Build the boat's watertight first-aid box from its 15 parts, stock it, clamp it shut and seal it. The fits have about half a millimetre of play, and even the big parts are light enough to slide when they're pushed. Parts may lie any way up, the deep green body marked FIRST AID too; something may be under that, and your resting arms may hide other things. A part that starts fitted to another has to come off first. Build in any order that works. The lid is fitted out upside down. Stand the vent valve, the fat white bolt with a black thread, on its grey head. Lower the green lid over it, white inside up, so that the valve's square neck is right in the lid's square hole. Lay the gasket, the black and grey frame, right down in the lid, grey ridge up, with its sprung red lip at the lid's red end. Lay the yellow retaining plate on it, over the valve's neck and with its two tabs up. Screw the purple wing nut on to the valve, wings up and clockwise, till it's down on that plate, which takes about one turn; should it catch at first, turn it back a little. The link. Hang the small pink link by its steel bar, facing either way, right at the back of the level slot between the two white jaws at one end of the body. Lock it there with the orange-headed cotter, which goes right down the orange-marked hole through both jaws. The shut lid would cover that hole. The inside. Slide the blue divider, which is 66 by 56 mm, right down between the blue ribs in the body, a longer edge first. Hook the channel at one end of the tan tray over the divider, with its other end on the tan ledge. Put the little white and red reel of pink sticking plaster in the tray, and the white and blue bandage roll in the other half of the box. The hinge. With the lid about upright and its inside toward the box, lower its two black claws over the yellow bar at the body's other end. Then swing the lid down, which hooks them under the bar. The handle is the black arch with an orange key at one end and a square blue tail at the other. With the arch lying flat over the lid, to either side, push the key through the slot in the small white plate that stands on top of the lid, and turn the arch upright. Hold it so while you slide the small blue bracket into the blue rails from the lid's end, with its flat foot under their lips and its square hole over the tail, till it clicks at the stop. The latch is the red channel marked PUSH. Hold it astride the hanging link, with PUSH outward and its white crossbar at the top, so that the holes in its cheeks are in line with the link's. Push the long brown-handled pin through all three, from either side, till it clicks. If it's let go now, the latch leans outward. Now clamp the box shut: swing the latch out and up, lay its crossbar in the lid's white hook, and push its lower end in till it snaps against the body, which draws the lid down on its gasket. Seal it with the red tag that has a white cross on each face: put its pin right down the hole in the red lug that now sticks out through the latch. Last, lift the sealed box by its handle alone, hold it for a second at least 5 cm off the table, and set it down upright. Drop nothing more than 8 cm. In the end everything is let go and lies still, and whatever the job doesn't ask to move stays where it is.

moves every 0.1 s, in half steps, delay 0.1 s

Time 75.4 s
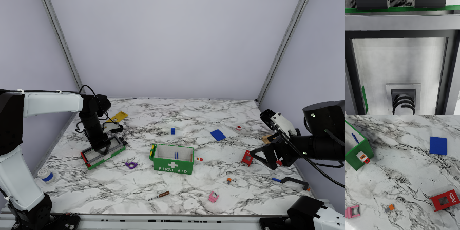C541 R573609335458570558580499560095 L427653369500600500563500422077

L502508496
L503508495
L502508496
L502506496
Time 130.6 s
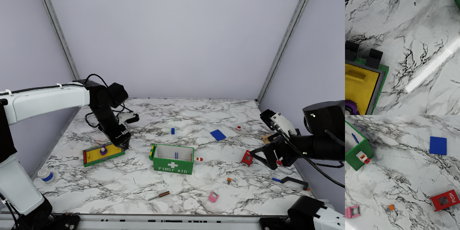C541 R573609335458570558580499560095 L453635363516599504567492426094

L606498496514554476500
L610502497513554477500
L612508498511556477500
L612512498511556477500
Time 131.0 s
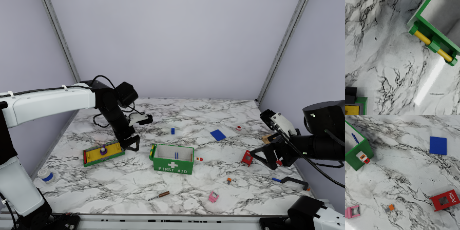C541 R573609335458570558580499560095 L467633361527596505546492411094

L611514495511556477500
L612516494511556477500
L609516495511556477500
L585518499510544480500
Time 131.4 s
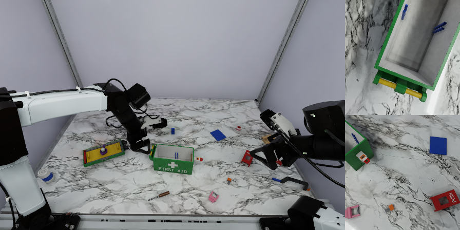C541 R573609335458570558580499560095 L481633359536593502522493403094

L574522498508538484500
L567522499508534484500
L567522499507532486500
L563522497505530485500
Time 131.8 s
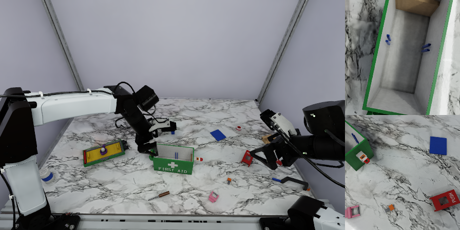C541 R573609335458570558580499560095 L490634358542591499505496400094

L549520499503524488500
L544518501503520488500
L541518502503518490500
L542520500503518490500
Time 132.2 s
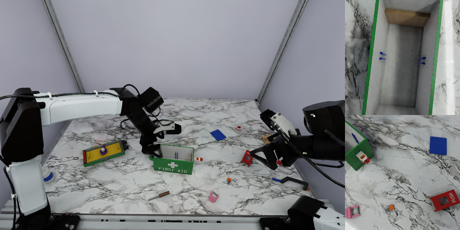C541 R573609335458570558580499560095 L495635358544590497497498400094

L540522499503518490500
L540524499501518489500
L538522498501516489500
L534520499500514491500
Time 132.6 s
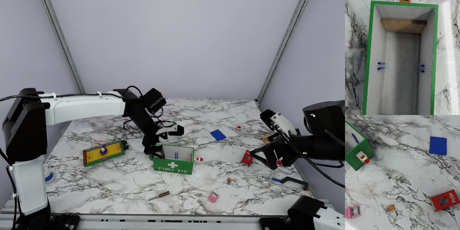C541 R573609335458570558580499560095 L498636358546589496491499400094

L529518499501512494500
L524516500501510494500
L523516502501508494500
L521518501498508495500
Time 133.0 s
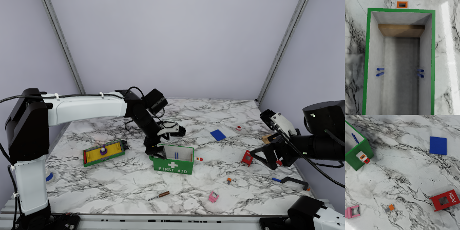C541 R573609335458570558580499560095 L499636357547588495489500401094

L520518501498508495500
L517516502498506495500
L512508499
L507500499
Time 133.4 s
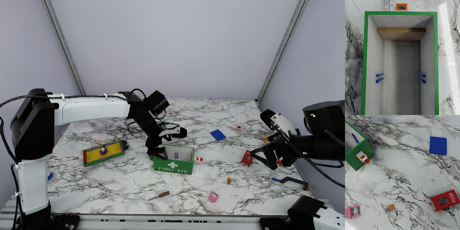C541 R573609335458570558580499560095 L501639358548587493487500401094

hold
hold
L496504498
L495504497
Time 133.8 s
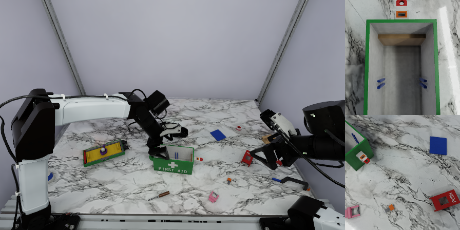C541 R573609335458570558580499560095 L503638358550586493486500401094

L495504497
L495504497
L495504497
L495504497
L496504498
L496502498
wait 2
L508514502
L519526502
L519526502
L521534503
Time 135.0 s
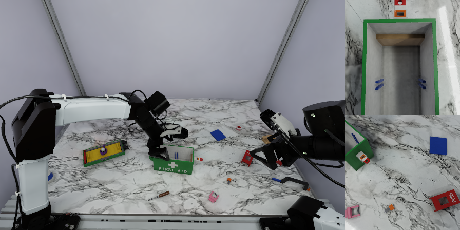C541 R573609335458570558580499560095 L503639357550587493485500401094

L518534504
L515526505
L515528505
L515528505
